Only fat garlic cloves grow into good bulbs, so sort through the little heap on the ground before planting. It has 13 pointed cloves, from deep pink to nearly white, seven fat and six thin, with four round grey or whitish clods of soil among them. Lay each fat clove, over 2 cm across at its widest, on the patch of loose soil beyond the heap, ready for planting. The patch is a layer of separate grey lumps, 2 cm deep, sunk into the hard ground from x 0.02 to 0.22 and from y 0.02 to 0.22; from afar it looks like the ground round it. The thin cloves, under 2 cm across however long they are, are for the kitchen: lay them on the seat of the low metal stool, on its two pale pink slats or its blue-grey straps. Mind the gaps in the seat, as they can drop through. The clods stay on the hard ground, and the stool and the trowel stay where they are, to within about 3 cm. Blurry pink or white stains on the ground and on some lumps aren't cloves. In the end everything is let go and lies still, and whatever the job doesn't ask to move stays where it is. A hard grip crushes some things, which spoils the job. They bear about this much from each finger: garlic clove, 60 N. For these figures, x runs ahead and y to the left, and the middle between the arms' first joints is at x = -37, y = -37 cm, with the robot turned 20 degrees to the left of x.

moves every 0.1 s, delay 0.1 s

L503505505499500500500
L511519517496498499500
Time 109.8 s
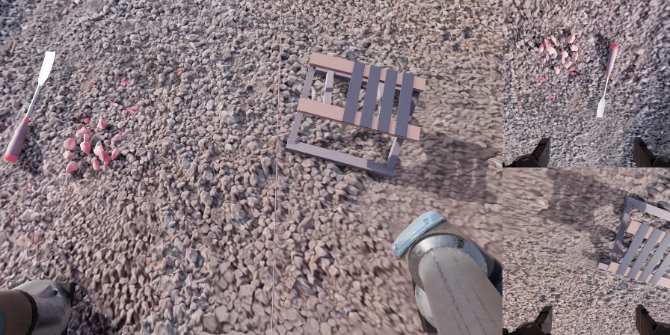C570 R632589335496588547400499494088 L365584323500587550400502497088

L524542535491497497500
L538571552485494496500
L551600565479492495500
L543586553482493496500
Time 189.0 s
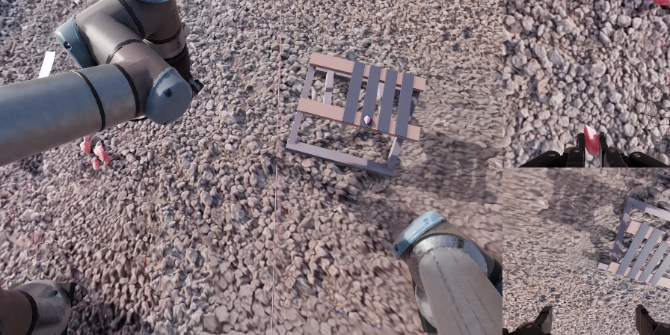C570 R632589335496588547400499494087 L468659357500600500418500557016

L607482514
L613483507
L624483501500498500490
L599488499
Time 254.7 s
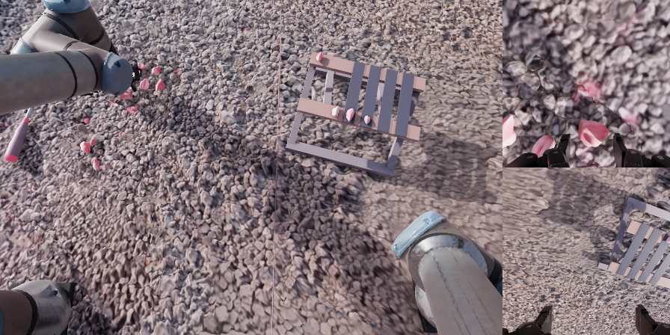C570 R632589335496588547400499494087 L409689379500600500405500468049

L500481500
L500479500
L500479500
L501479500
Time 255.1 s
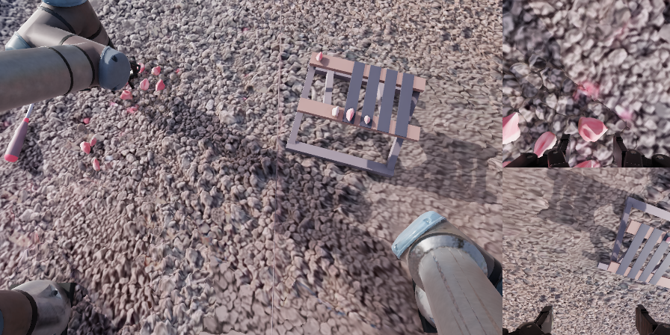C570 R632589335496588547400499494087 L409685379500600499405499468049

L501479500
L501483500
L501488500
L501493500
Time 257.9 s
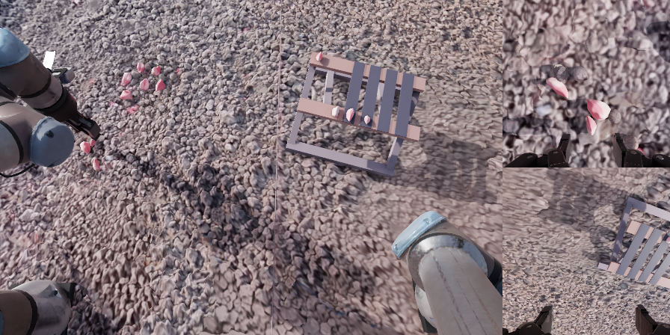C570 R632589335496588547400499494087 L395679338500600500410500544049

L499501498
hold
hold
hold
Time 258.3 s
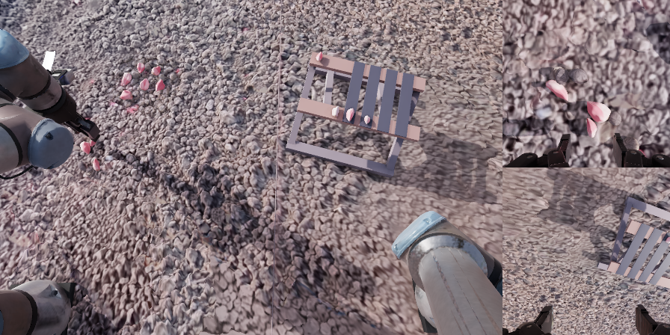C570 R632589335496588547400499494087 L395679338500600500410500544049

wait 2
L500502500500500500478
L500504500500500500478
L500506500500500500478
L500508500
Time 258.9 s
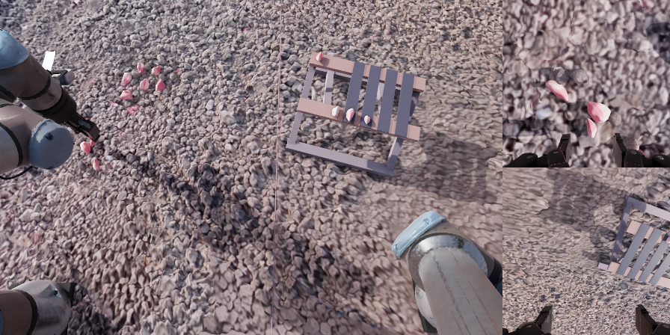C570 R632589335496588547400499494087 L395680338500600500410500544033

L500512500500500500488
L500515500
L500518500
L500519500
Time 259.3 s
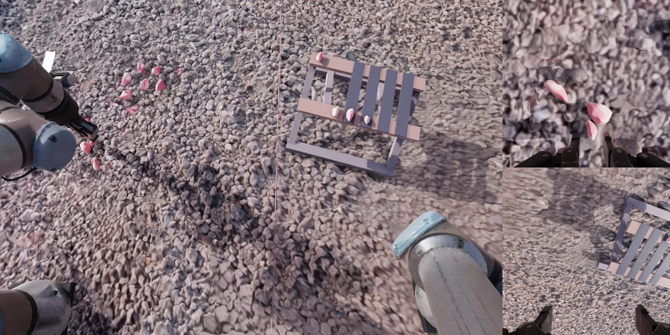C570 R632589335496588547400499494087 L395683338500600500410500544027

L500518500
L500516500
L500512500
L500509499
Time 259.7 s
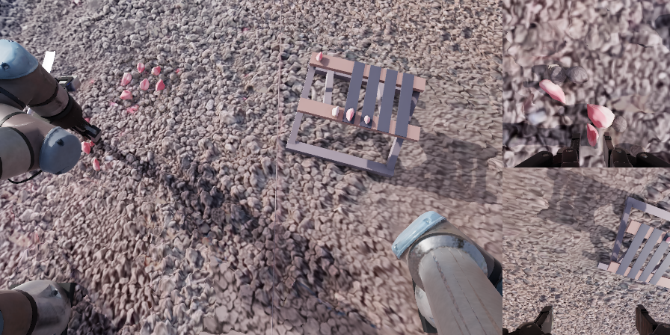C570 R632589335496588547400499494087 L395687338500600500410500544027

L500507499
L500505499
L500504500499500500473
L500503500499500500473
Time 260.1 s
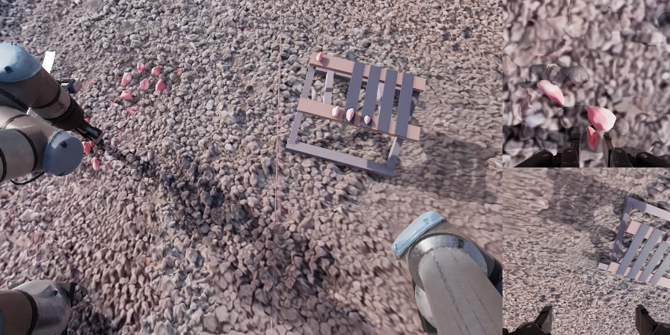C570 R632589335496588547400499494087 L395688338500600500410500544027

L500502500499500500473
hold
L500500500500500500484
L500500500500500500488
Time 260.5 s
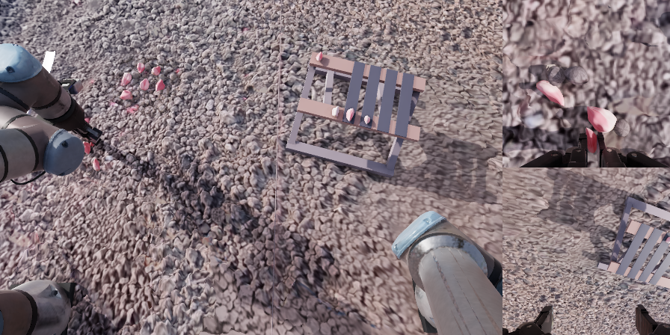C570 R632589335496588547400499494087 L395688338500600500410500544012

L500500500500500500488
L500500500500500500488
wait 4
L500497500
L500494500
L500489500
L500484501
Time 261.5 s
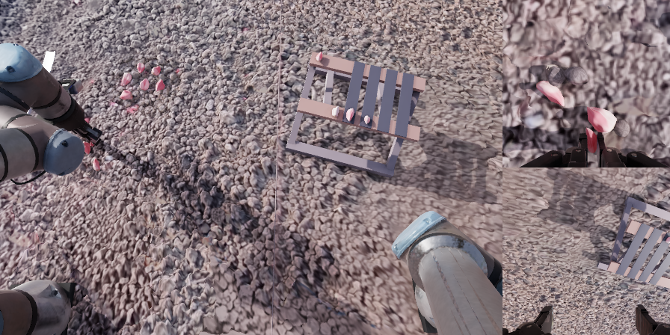C570 R632589335496588547400499494087 L395688338500600499410500544012

L501481501
L501479500
L505480499
L508481498
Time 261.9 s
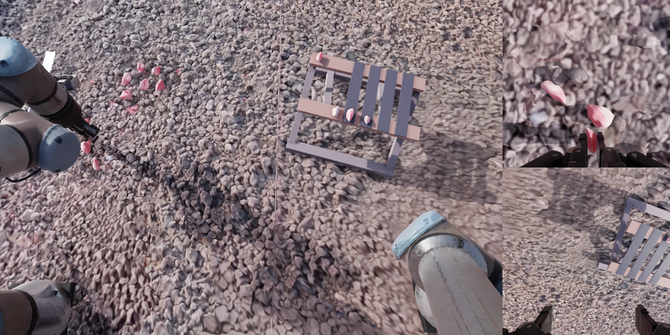C570 R632589335496588547400499494087 L395684338500600499410500544012

L513484496
L516487495
L514491496
L514493496
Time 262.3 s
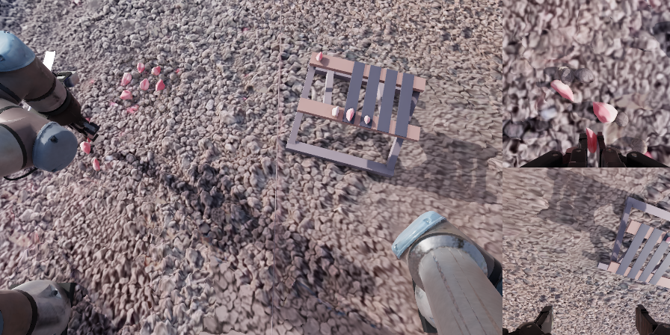C570 R632589335496588547400499494087 L397680337500600500410500544012

L514495496
L513496496
L513496496
L512497496
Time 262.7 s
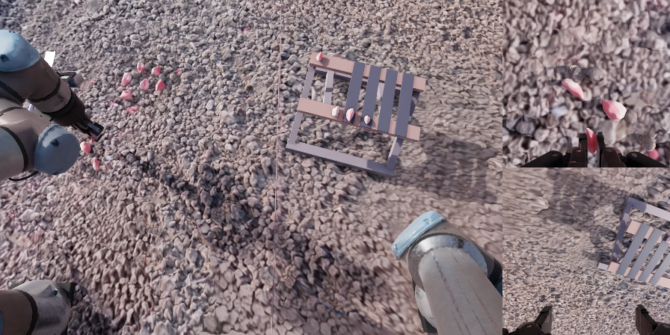C570 R632589335496588547400499494087 L401679336500600500410500544012

L512497496
L511497496
L510498496
L509498496
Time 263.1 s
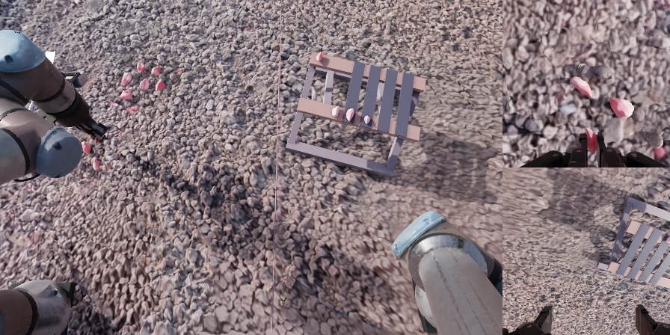C570 R632589335496588547400499494087 L403678335500600500410500544012

L508498497
L507498497
L507499497
L506499497
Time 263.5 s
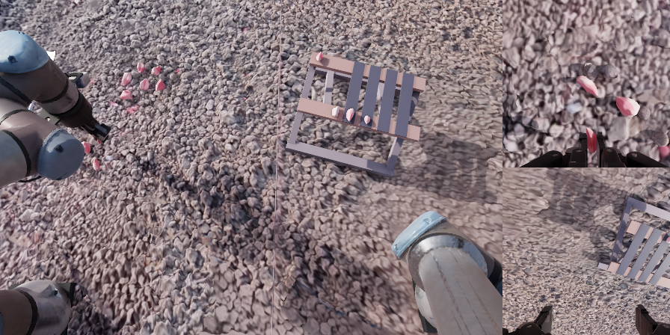C570 R632589335496588547400499494087 L405678335500600500410500544012

L505499497
L505499498
L504499498
L504499498
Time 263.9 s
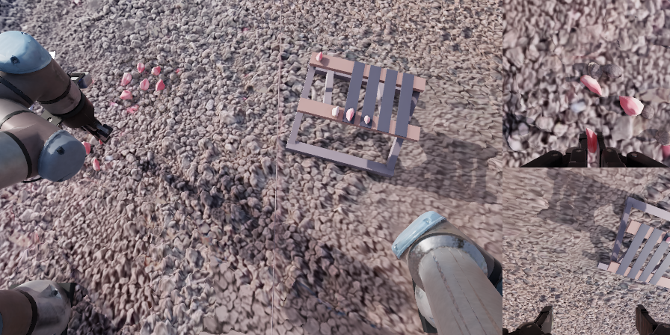C570 R632589335496588547400499494087 L406678334500600500410500544012

L504499498
L504499498
L504499498
L504499498
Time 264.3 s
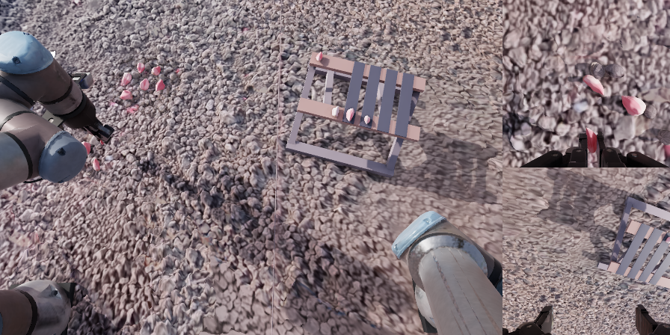C570 R632589335496588547400499494087 L407678334500600500410500544012

L504499498
L505499498
L505499498
L504499498
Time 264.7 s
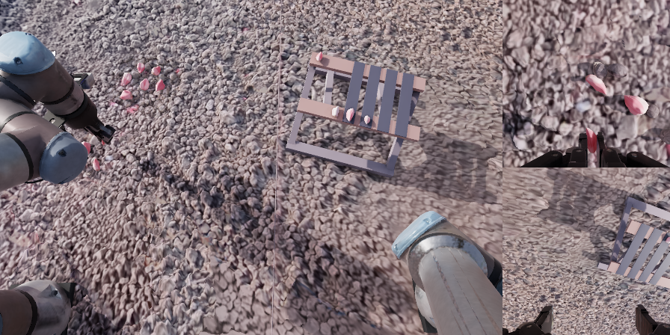C570 R632589335496588547400499494087 L408677334500600500410500544012

L503499498
L502499499
hold
hold
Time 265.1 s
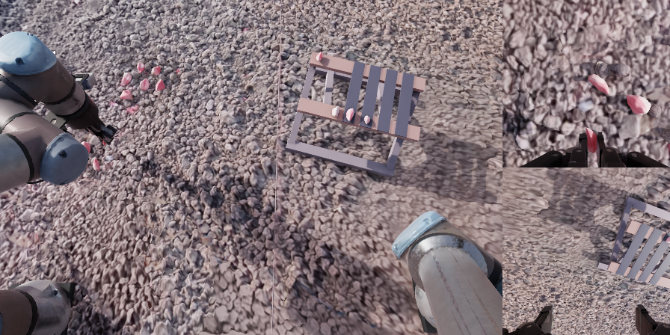C570 R632589335496588547400499494087 L409677333500600500410500544012

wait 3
L502499502
L511496508
L525492517
L543486528
L563481538
L582475546
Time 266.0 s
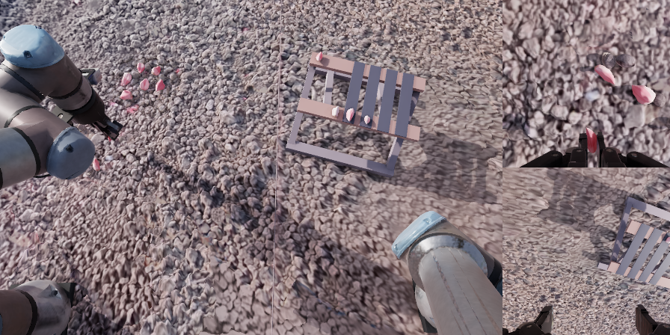C570 R632589335496588547400499494087 L416675338500600500410500544012

L600471551
L616468552
L593475540
L604474537
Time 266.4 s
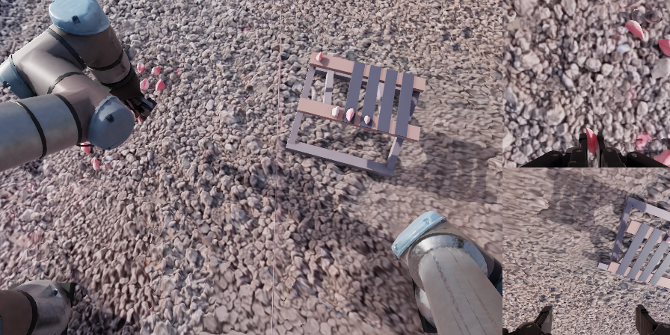C570 R632589335496588547400499494087 L439668350500600500410500544012

L615474532
L633471529
L608478521
L616477515
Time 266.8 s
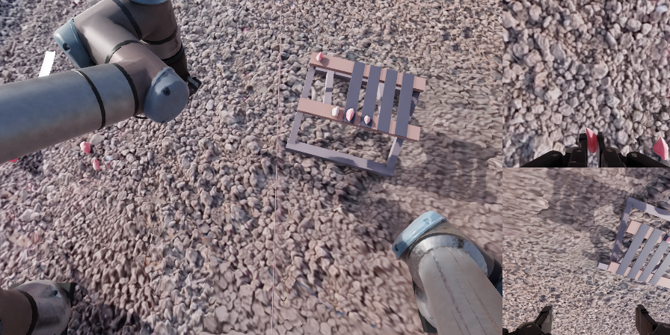C570 R632589335496588547400499494087 L467661358500600500410500544012

L622478507
L634478500
L607483497
L608484490
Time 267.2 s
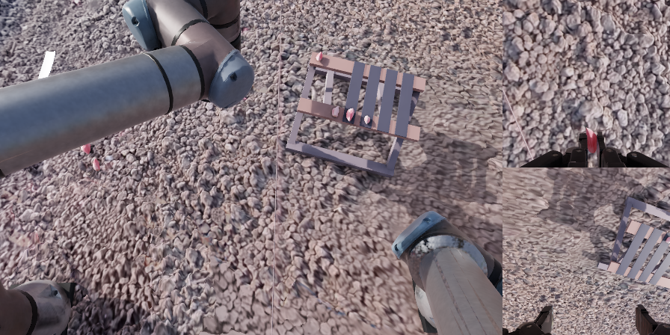C570 R632589335496588547400499494087 L499655360500600500410500544012

L607486483
L610486476
L608488470
L599490467
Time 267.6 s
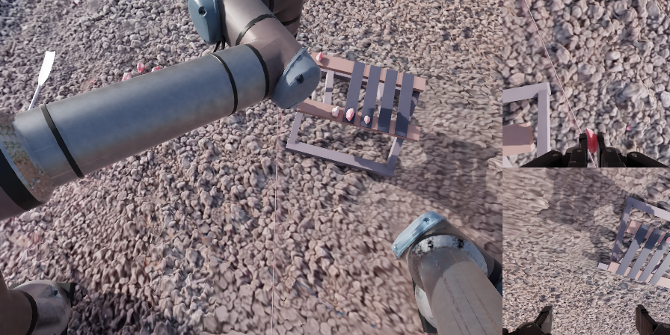C570 R632589335496588547400499494087 L521652357500600500410500544012

L585492468
L568495472
L549497478
L531499486
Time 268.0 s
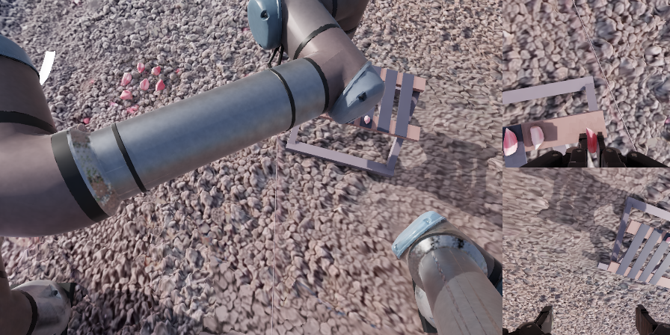C570 R632589335496588547400499494087 L541650349500600500410500544012

L518500492
L510501496
L505501498
L503501499
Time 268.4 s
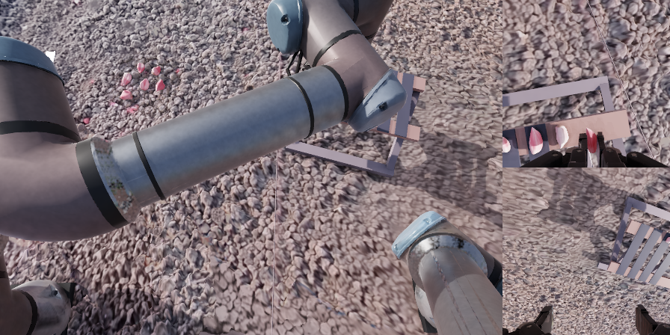C570 R632589335496588547400499494087 L545649347500600500410500544012

L501501500
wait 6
L500505501
L500510500
L500511500
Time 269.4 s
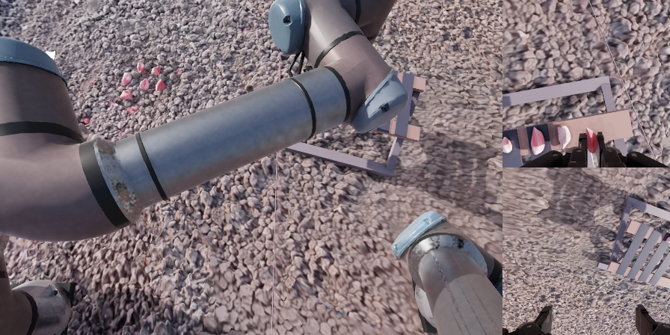C570 R632589335496588547400499494087 L546650347500600500410500544012

L500514500
L500514500
L500514500
L499513500
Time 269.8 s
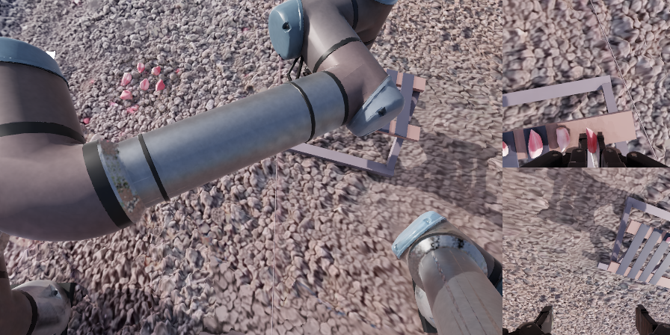C570 R632589335496588547400499494087 L546653347500600500410500544012

L499512500
L499509500
L499507500
L499505500500500500514
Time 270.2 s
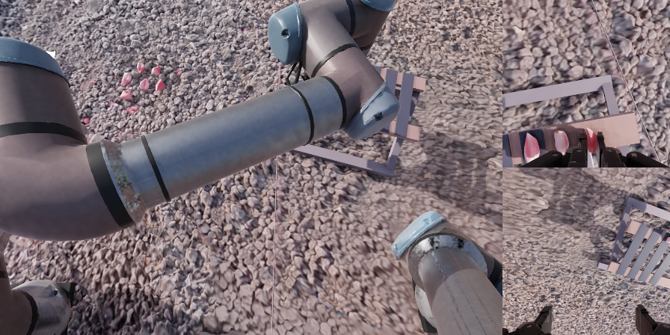C570 R632589335496588547400499494087 L546655347500600500410500544012

L499503500500500500508
L499501500500500501508
L500499500500500501508
L500494500
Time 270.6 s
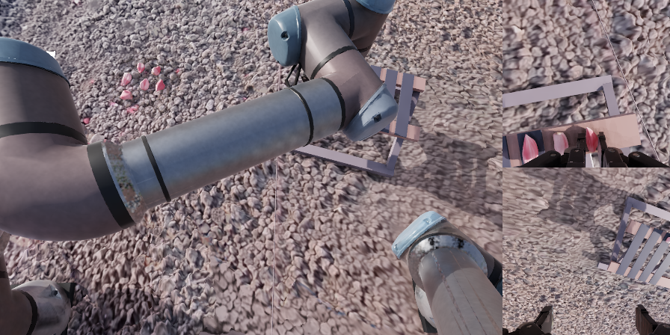C570 R632589335496588547400499494087 L545656347500600500410500544021

L500489500
L500484500
L500482500
L501483500500500499518
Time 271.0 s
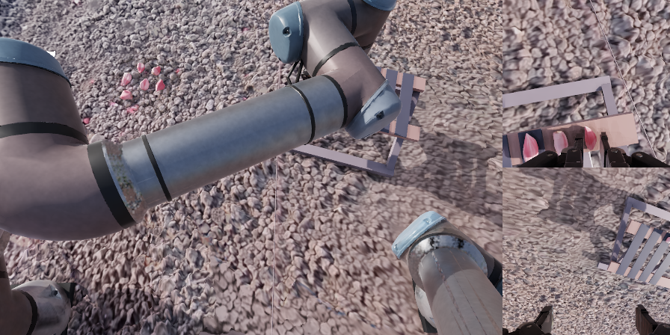C570 R632589335496588547400499494087 L545654347499600500410499544020

L501485500500500499518
L501488500500500499518
L501490500500500499518
L500493500501500499507
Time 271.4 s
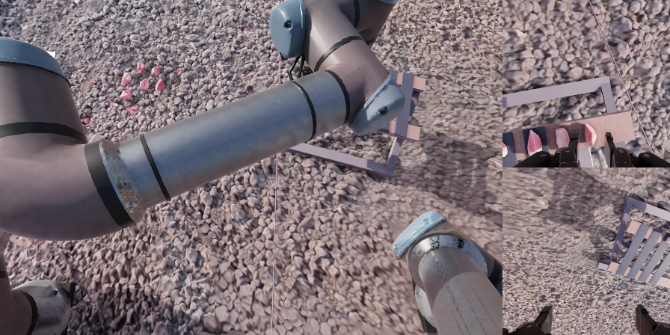C570 R632589335496588547400499494087 L545652347499600499410500544038

L500494500
L500495500
L500497500
L500498500
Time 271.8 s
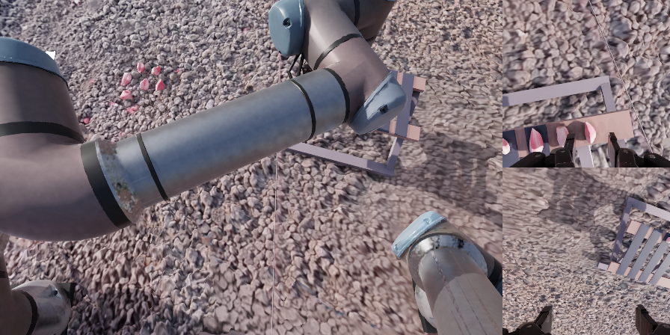C570 R632589335496588547400499494087 L545651348500600500410500544038

hold
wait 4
L497501502499499501500
L487502508499497501500
L472503518499495501500
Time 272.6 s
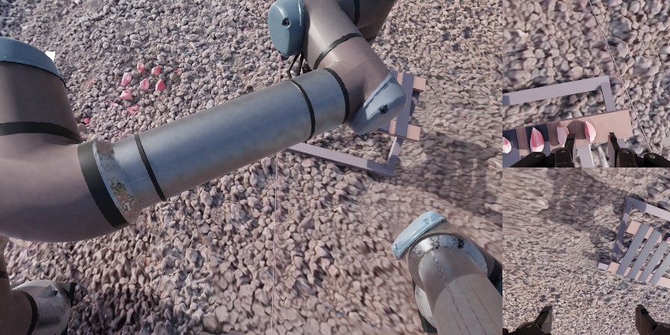C570 R632589335496588547400499494087 L545650347500600500410500544038

L451505529500491500500
L429506538500488500500
L407508544500485500500
L386512547500482500500
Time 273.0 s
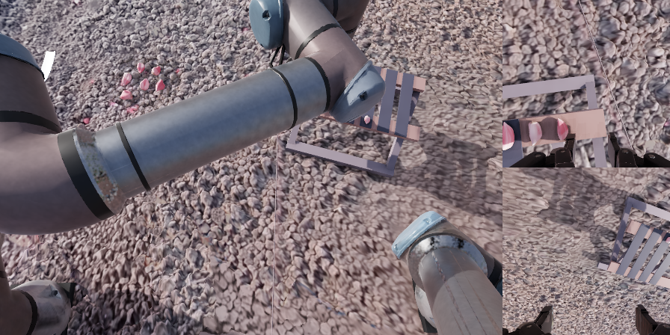C570 R632589335496588547400499494087 L529652356500600500406500535038

L406510536500485500500
L392513534500483500500
L376516529500481500500
L398513521500484500500
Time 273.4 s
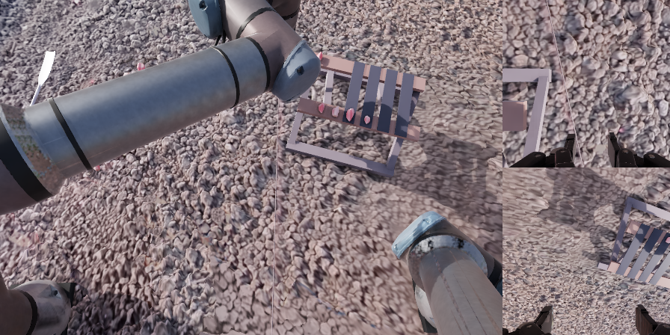C570 R632589335496588547400499494087 L507654364500600500403500524038

L380517516500482500500
L364521508500480500500
L389517504500484500500
L372521495500481500500
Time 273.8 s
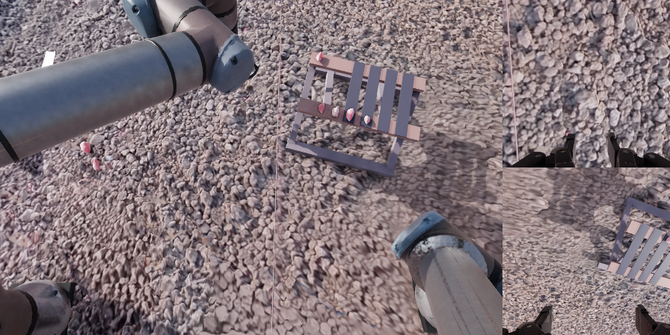C570 R632589335496588547400499494087 L477658367500600500400500508038

L362525483500479500500
L388521484500483500500
L377525473500481500500
L372528462500480500500
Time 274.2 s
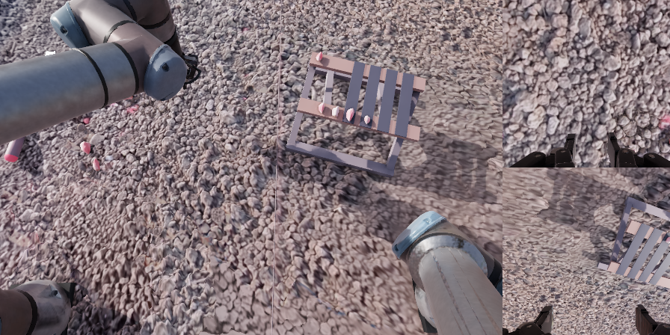C570 R632589335496588547400499494087 L448664364500600500400500493038

L398523467500484500500
L393525457500483500500
L394527449500483500500
L392529441500482500500
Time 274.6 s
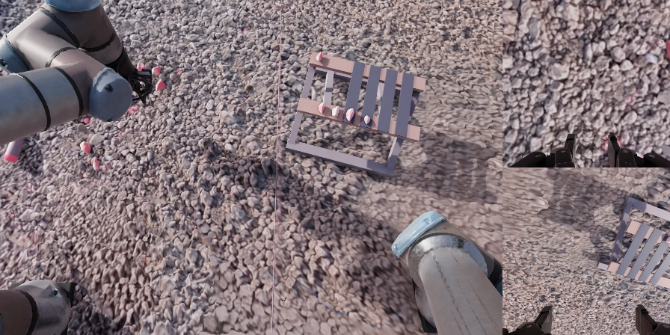C570 R632589335496588547400499494087 L421670354500600500402500479038

L397530437500482500500
L409528438500484500500
L427524446500486500500
L447518459500490500500
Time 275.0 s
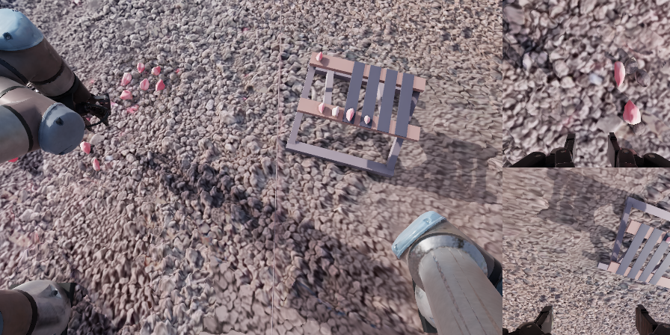C570 R632589335496588547400499494087 L397676339500600500406500465038

L466511473500493500500
L481507484500496500500
L490503492
L495502496
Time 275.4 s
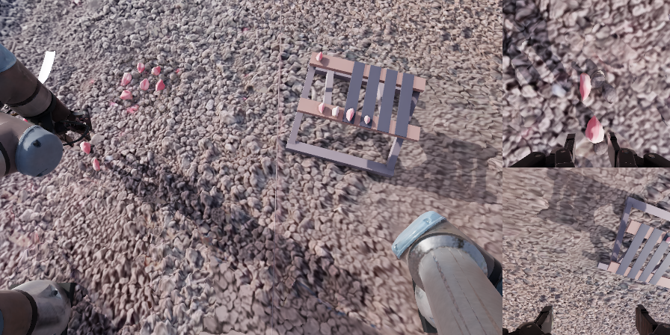C570 R632589335496588547400499494087 L390679333500600500408500460038

L497501498
hold
hold
hold
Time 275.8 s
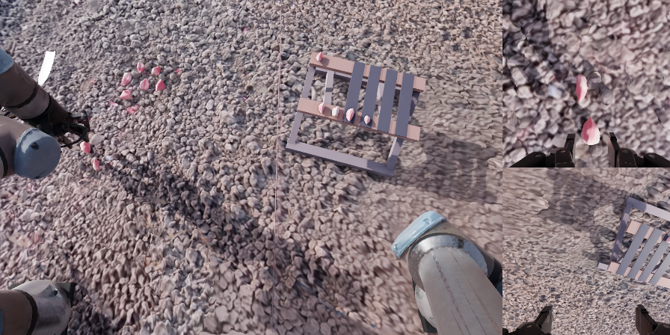C570 R632589335496588547400499494087 L389679332500600500409500459038

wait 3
L501503500
L501505500
L501508500
L501511500
L501513500
L500516500
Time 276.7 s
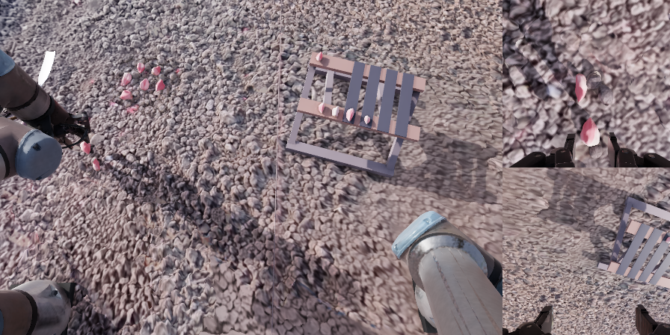C570 R632589335496588547400499494087 L389681332500600500409500459038

L500517500
L500518499
L500517499
L500515499
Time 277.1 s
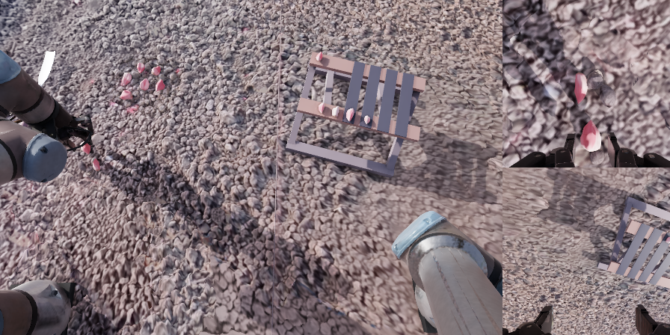C570 R632589335496588547400499494087 L389685332500600500409500459038

L500512499
L501509500
L501507500
L501505500
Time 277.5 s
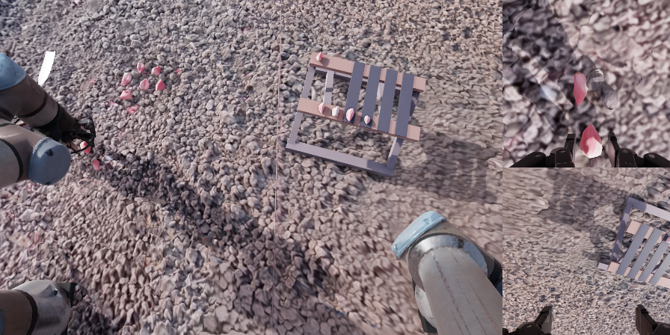C570 R632589335496588547400499494087 L389688332500600500409500459038

L500504500500500500462
L500503499500500500462
L500502499500500500462
hold
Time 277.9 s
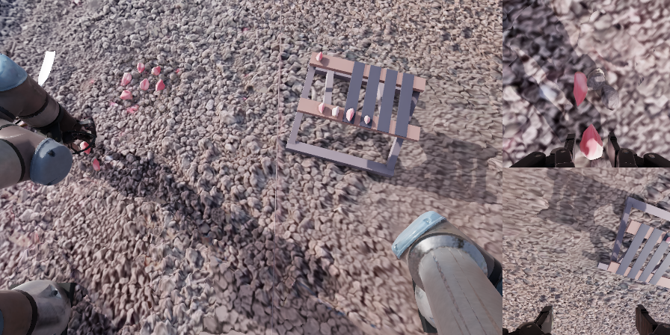C570 R632589335496588547400499494087 L389688332500600500409500459027

L500501499500500500473
L500501500500500500476
L501500500500500500476
L501500500500500500476
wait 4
L502500498
L504499496
L505498495
L507497493
